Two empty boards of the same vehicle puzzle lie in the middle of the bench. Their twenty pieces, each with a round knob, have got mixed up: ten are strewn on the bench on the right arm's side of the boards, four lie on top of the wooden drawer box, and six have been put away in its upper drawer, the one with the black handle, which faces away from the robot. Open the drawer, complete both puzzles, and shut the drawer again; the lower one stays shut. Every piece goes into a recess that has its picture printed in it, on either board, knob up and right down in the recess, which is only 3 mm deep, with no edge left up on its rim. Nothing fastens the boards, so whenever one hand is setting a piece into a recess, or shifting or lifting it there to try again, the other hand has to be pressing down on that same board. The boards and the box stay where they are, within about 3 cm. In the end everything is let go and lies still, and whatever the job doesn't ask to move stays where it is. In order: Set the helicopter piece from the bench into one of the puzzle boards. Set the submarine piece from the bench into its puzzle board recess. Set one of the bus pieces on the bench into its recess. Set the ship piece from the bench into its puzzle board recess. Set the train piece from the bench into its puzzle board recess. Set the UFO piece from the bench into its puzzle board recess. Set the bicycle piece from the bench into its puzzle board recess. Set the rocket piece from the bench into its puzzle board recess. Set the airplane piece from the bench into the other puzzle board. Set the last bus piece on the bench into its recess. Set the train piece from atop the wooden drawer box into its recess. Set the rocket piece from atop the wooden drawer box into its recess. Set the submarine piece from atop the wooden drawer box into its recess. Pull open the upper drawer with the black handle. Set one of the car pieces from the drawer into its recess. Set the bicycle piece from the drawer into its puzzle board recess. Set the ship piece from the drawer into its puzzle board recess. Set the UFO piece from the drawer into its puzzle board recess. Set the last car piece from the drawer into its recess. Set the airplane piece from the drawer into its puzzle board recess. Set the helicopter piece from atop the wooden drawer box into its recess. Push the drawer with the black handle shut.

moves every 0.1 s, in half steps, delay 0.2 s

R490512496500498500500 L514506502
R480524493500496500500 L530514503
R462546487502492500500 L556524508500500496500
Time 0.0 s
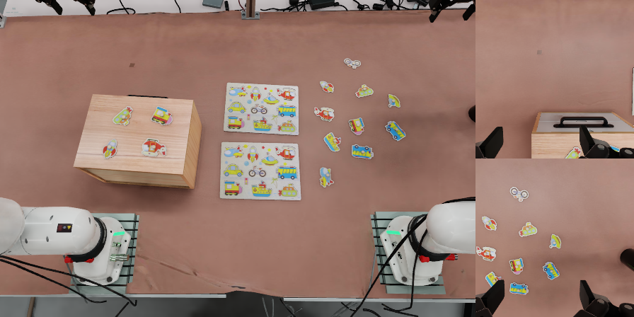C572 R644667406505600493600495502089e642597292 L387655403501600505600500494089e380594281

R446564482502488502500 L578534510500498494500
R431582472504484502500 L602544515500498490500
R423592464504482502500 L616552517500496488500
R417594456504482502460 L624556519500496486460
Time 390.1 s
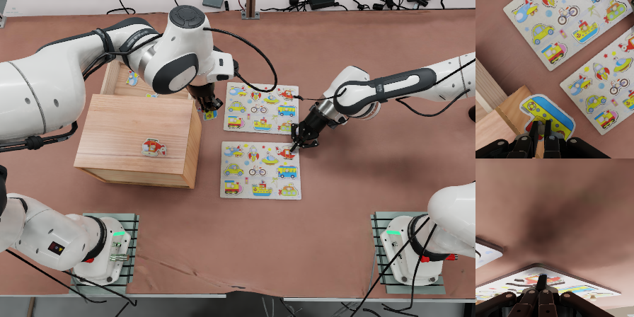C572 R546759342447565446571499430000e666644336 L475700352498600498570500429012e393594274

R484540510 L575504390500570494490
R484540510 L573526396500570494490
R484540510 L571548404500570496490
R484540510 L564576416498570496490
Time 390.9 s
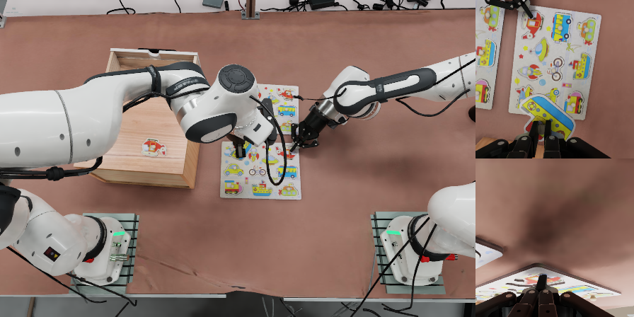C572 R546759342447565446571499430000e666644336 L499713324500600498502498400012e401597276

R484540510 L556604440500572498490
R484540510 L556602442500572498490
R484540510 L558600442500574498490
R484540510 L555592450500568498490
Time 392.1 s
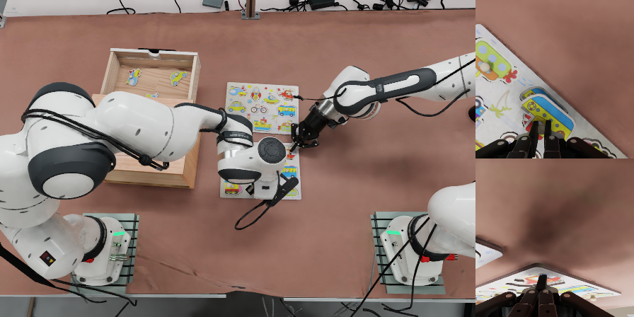C572 R546759342447565446571499430000e666644336 L515755306498600498425497434012e424615296

R484540510 L504498500
R484540510 L504492502
R484540510 L504490502
R484540510 L504488502
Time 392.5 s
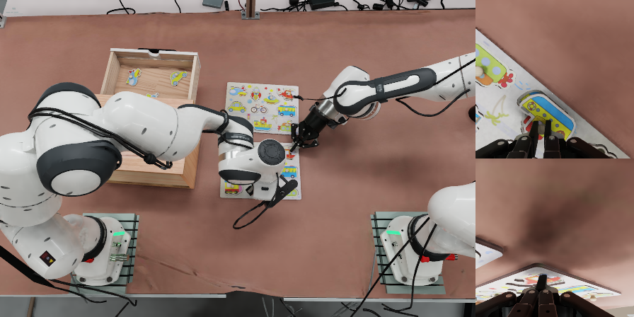C572 R546759342447565446571499430000e666644336 L515757306498600497423497436012e425617297

R484540510 L504488500
R484540510 L504488500
R484540510 L502488500
R484540510 L500490500
R484540510 L500490502
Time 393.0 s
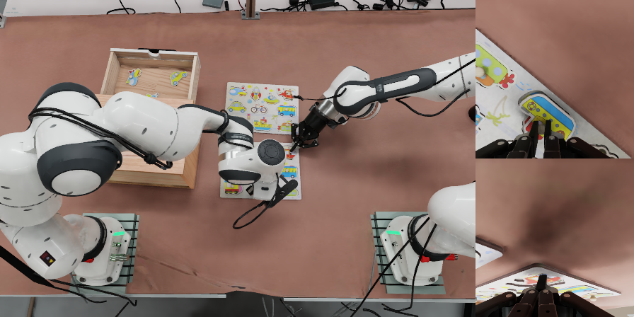C572 R546759342447565446571499430000e666644336 L516757306498600498423497436012e425617297

R484540510 L500490502
R484540510 L498490500
R484540510 L498490500
R484540510 L498490500
R484538510 L498490500
R484538510 L498490502
R484538510 L498490502
R484538510 L496490502
R484538510 L496490500
R484538510 L496490500
R484538510 L496490500
R484538510 L496490502
R484538510 L496492502
R484538510 L496492502
R484538510 L496492502
R484538510 L496492502
R484538510 L496492502
R484538510 L498496502
R484538510 L502502502504500502490
R484538510 L502506500
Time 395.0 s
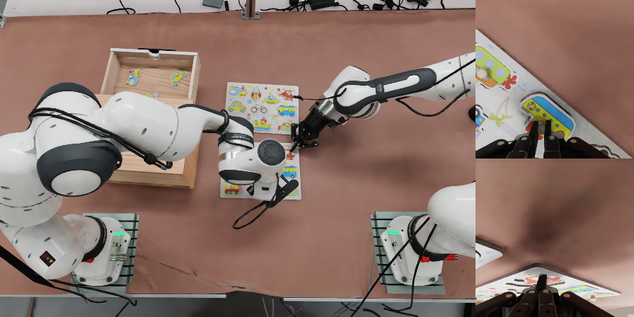C572 R546759342447565446571499430000e666644336 L516757306499600498423498436012e425617297

R484538510 L502510500
R484538510 L500510498
R484538510 L500512500
R484538510 L500512500
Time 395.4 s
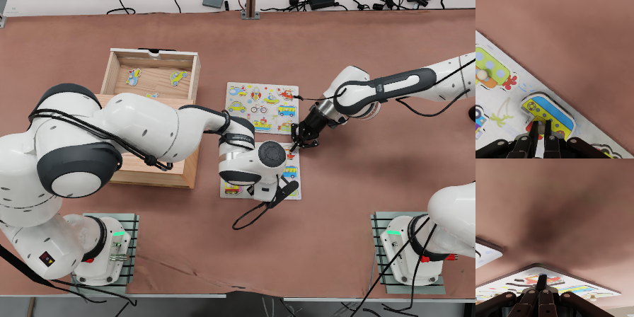C572 R546759342447565446571499430000e666644336 L517757306499600500422499438012e425617296

R484538510 L502512500
R484538510 L502512500
R484538510 L502512498
R484538510 L502512498
R484538510 L502514498
R484538510 L502514498
R484538510 L502514498
R484538510 L502516498
R484538510 L502516498
R484538510 L504516496
R484538510 L504518496
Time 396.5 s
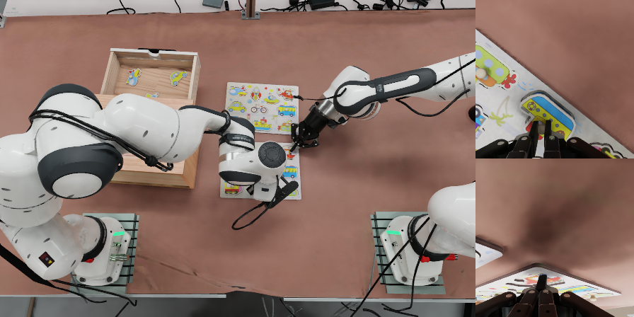C572 R546759342447565446571499430000e666644336 L516757307499600500422499438012e426617296

R484538510 L504518496
R484538510 L504520496
R484538510 L504520496
R484538510 L506520496
R484538510 L506518496
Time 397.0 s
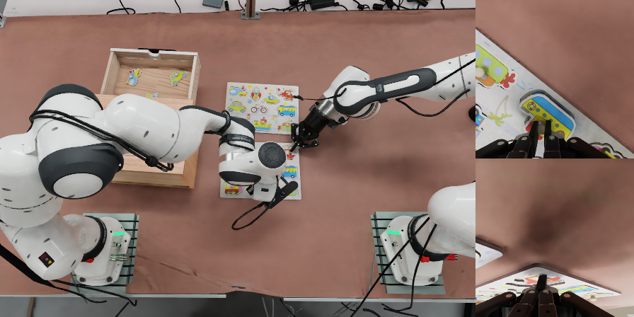C572 R546759342447565446571499430000e666644336 L516758307498600500422499438012e426617296

R484538510 L508516496
R484538510 L508516496
R484538510 L508514496
R484538510 L508514496
R484538510 L508514496
R484538510 L508514496
R484538510 L508514496
R484538510 L508514496
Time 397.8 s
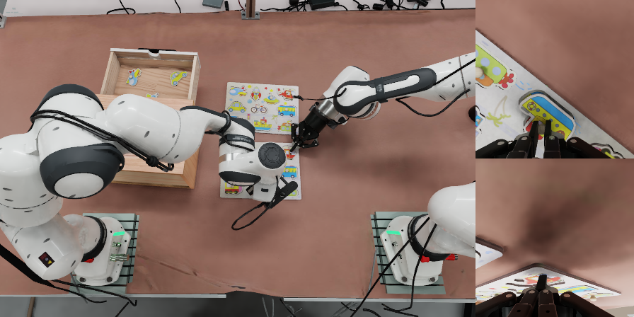C572 R546759342447565446571499430000e666644336 L516758307498600500422499438012e426617296

R484538510 L506510498
R484538510 L504506500
R484538510 L502504500
R484538510
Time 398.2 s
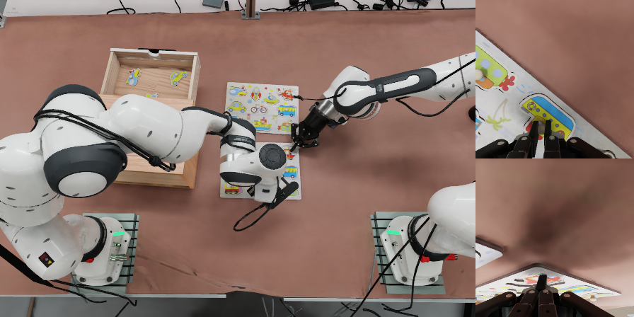C572 R546759342447565446571499430000e666644336 L517760306498600500423499436012e427618296

R484538510
R484538510
R484538510 L498502500500500500518
R484538510 L498502500500500500518
